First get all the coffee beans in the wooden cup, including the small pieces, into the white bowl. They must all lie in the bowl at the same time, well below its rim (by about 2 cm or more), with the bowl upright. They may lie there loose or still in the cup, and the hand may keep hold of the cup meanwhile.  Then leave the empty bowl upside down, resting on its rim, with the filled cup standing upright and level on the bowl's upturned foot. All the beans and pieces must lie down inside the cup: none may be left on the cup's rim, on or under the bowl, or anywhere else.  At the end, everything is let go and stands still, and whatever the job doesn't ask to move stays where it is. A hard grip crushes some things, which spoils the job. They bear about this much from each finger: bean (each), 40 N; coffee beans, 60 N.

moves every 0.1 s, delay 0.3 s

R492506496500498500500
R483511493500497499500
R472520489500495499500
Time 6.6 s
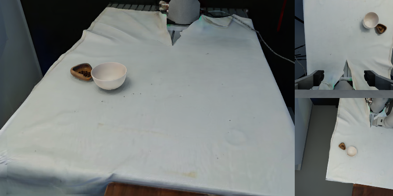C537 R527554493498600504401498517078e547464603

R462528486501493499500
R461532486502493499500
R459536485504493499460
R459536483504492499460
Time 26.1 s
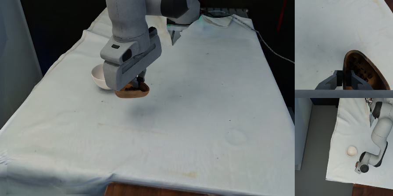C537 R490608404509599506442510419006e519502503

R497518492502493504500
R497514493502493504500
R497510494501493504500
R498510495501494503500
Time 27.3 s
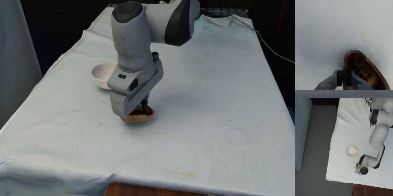C537 R492623400508599508445511417006e518515497

R498503497500495504500
R498502497500495504500
R498500497501495504500
R498500498501495504500
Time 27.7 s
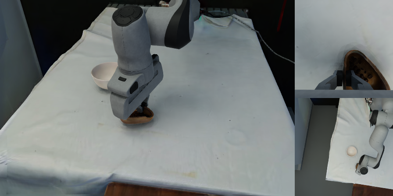C537 R492625400508599508445511417006e518516497

R498499498501495504500
R498499498501495504500
R499499497501495503500
R500500498501497502500
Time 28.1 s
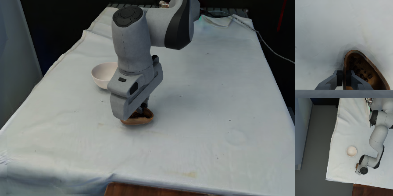C537 R491625400508599508445511417006e518517497

hold
hold
R498500501
R498499501
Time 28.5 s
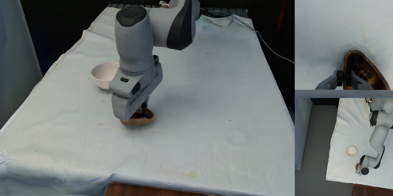C537 R491625399505600508448509415006e519517496

R498499501
R498499501
hold
hold
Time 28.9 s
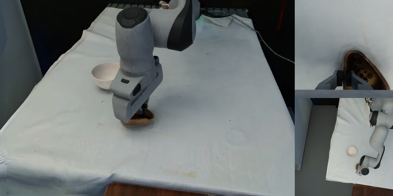C537 R491625399505600509448510415006e519518496

hold
hold
hold
R501500500500500500514
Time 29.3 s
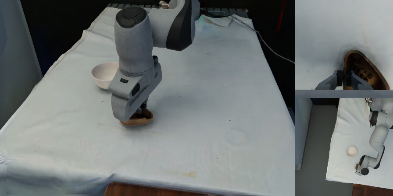C537 R491625399505600509448510415006e519518496

hold
R500500501500500500496
R500500501500500500489
hold
hold
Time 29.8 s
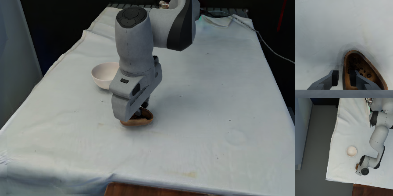C537 R491625399504600509448510415009e519518496

hold
hold
hold
R499488502501499501530
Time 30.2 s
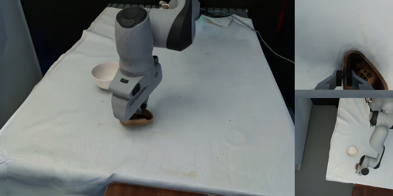C537 R491625399504600509448510415008e519517496

R498477503501499502530
R491466508506498508516
R486457513510497514500
R482460517514497518500
R481467518515498521500
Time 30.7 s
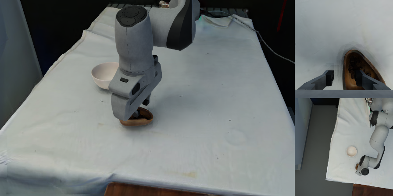C537 R490622399502599510449510414040e520516496

R481478518515498522500
R479487518514498522500
R478493518514498522500
R476496518514498522500
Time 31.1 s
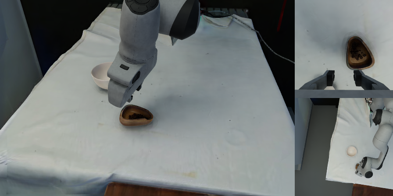C537 R483611405483595525453514413037e524512496

R475499517514498523500
R474501516514498523500
R474504515513498522500
R475505514511498520500
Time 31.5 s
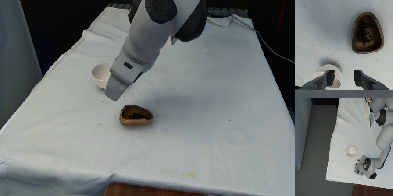C537 R477608411462584538454518413037e529513495

R477505512509498517500
R483504508506500512500
R486503506504500509500
R488503505502501508500
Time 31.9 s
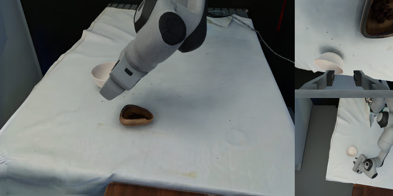C537 R470608417445569547454521414037e532517494

R489503505502501507500
R489503505502501507500
R490504505502500507500
R490505505502500507500
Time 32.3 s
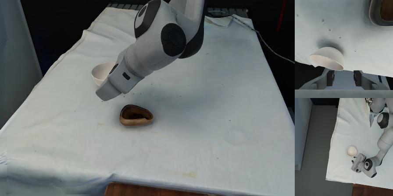C537 R466609419441564549453522415037e533519493

R491505506502500507500
R494505505501501506500
R496504504500501505500
R498503503500501504500
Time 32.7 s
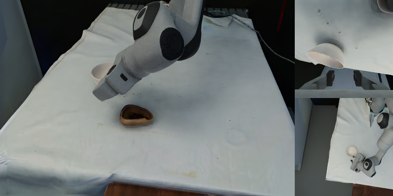C537 R464609420438560550453523415037e533520493

R498502502499501503500
R498502502499501503500
R498503502499501503500
R498503502
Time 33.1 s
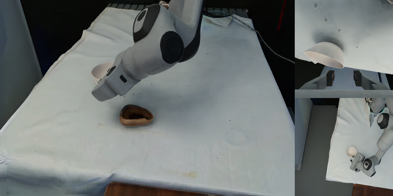C537 R463609420437559551453523415037e533521493

R499503502
R500502502
hold
hold
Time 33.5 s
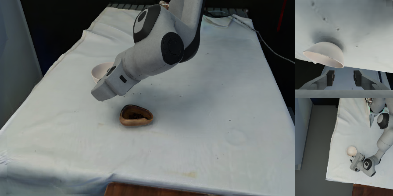C537 R463610421436557551452521415037e533521492

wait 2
R496504504
R492508508
R488511510
R487513510
R487513509
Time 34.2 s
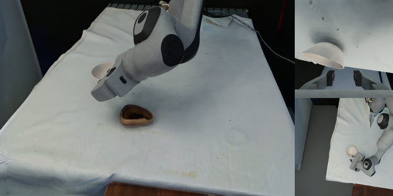C537 R462610422435557551451521415037e533521492

R487513508
R488512507
R488511506
R490510504
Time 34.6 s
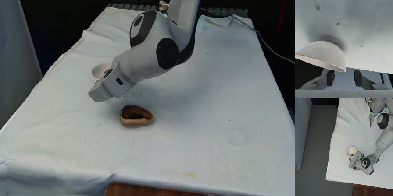C537 R459613425435556551451521415037e533521492

R491509503
R493508502
R494507501
R495505500499500499495
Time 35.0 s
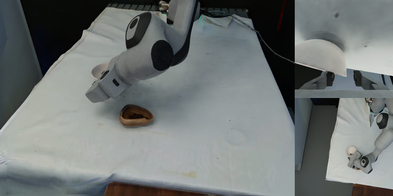C537 R457616427435556552451521415037e532521493

R496504499499500499495
R496504499499500499495
R496504499499500499495
R496504499499500499495
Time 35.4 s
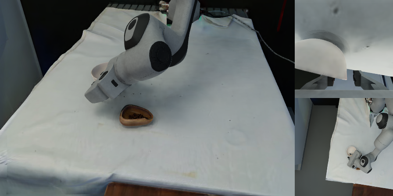C537 R456616428435556552451522415028e531522493

R496504498499500499495
R498503498499500499495
R499502498499500499495
R501501497499500499495
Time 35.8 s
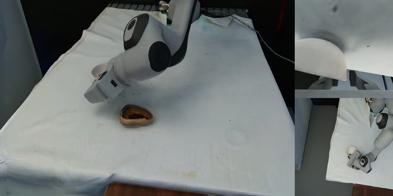C537 R455617428435556551451521415022e531522493

R502501498500500499495
R502500498500500499495
R503495497496500492495
R503490497492500485495
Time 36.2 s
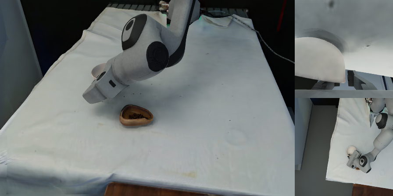C537 R455617428435557551451521415004e530522493

R505487497488500478500
R509483500487501473508
R513481503486501471500
R517481505486501470500
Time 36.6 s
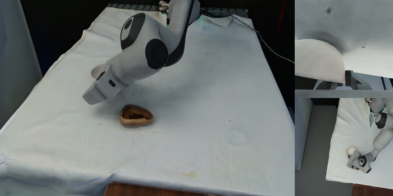C537 R455617425439564547454519413004e528519494

R520483506487500470500
R522485506487499471500
R523486506487499471500
R523488505487499472500
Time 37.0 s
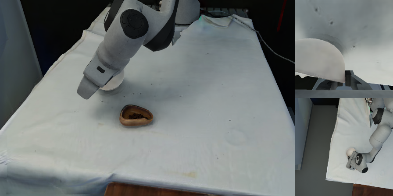C537 R455614422459584536458517411004e520511498

R523489505487499472500
R522489504487499472500
R522490504486498472500
R522491503486498473500
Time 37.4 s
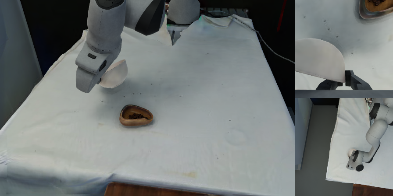C537 R459612421482596523462515409004e513505503

R522492503486498473500
R523493503486498474500
R523494502486498474500
R523496501485498474500
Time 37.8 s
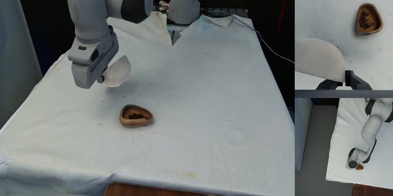C537 R462610419508599509465512407004e505502508

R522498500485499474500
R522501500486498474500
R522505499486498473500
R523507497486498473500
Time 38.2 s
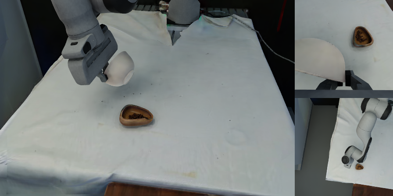C537 R465608417533594494467505406004e497503513

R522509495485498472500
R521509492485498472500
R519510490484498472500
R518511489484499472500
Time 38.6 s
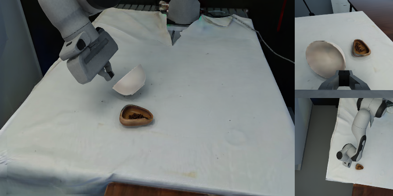C537 R469609418554582482468501405000e490506518

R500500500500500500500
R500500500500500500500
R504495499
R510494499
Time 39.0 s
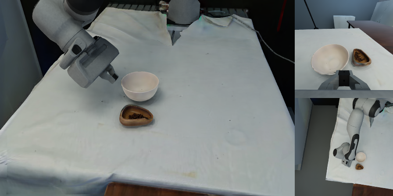C537 R471611417570566474467497406000e484512520

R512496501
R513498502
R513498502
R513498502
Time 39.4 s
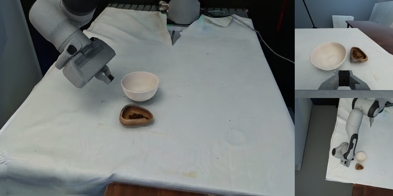C537 R468610416568568473467495406000e483513521

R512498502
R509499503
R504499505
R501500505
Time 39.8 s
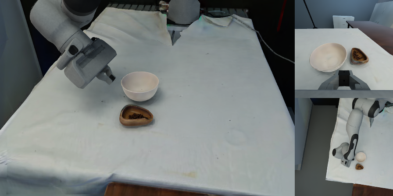C537 R471610416569568474468496405000e483513520

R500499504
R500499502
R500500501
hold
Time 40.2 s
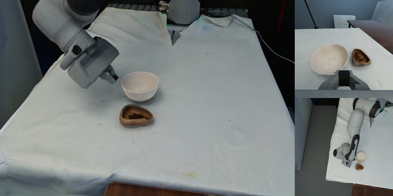C537 R472610417569569475469497405000e484512520

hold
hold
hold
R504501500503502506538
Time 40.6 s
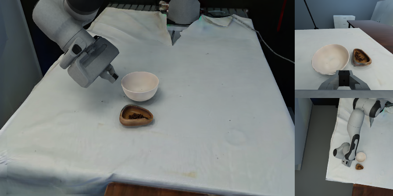C537 R472610417569568475468498405000e485511520

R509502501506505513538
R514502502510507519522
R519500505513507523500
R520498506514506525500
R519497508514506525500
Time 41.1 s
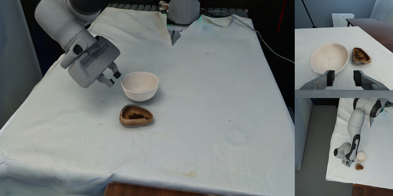C537 R473611417563573474464498407040e488508519

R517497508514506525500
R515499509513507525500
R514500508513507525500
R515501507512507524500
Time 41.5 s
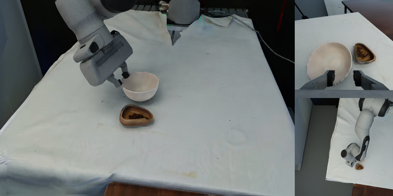C537 R479611417544588481457502410036e498499516

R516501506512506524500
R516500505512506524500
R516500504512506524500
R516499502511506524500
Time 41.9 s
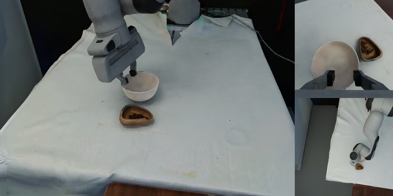C537 R483611420521597492448504414036e510493513

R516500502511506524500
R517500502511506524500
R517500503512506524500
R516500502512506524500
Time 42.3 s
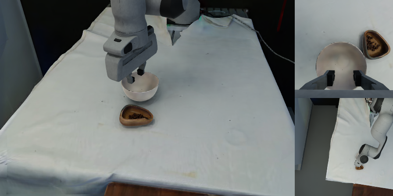C537 R488611421499600504441502419036e522491509

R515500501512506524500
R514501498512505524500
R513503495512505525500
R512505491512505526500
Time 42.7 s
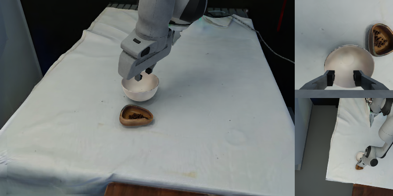C537 R494610425479596518434499425036e533490507

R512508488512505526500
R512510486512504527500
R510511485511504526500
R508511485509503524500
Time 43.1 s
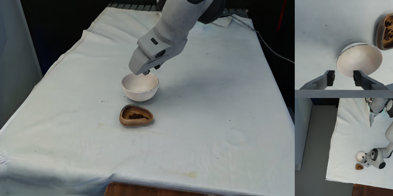C537 R499608428463587533428496431036e542493505

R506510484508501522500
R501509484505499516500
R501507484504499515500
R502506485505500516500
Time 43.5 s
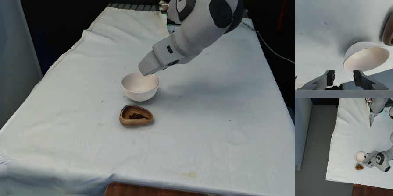C537 R504609429450574546425490435036e549499501

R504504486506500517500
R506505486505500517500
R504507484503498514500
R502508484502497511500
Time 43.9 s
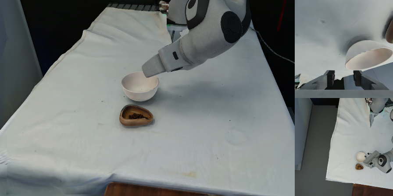C537 R505609429446566552424487437036e552505499

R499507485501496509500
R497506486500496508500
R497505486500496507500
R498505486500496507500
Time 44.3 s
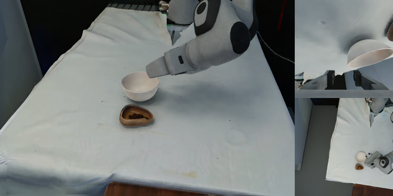C537 R507609429443561555423484438036e554508497

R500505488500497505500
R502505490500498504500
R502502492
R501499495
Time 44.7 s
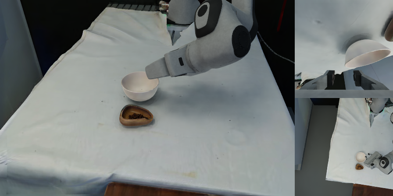C537 R505610427439558554425481436036e555511496

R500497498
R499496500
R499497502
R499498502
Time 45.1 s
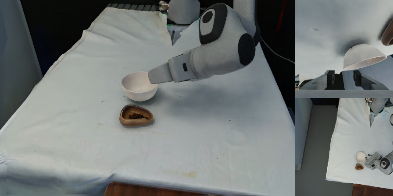C537 R506611425437556553427479435036e555514495

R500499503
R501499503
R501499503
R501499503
